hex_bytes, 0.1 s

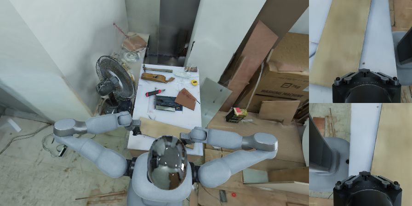R 196 1284 335, -34 94 3, 9 0 100, 0. L -81 1284 419, 34 94 -3, -9 0 -100, 0. Camera 1343, 2 88 48, 100 -2 0

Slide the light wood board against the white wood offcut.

7CE81387A7FA8067FCFFF7CF7F5876809801800FFF
